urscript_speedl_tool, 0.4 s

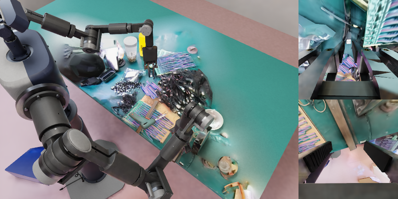R 134 1046 455, -5 100 -3, 52 0 -86, 75. L 3 1102 983, 4 97 -25, 99 0 16, 19. Camera 1125, -1 82 58, 100 1 0

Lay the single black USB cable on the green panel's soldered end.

speedl(in_tool([0.000, 0.000, 0.000, 0.00, 0.00, 0.00]), a=5) # right
rq_move(0) # right
speedl(in_tool([-0.024, 0.013, -0.103, 0.00, 0.01, 0.01]), a=5) # left
rq_move(205) # left
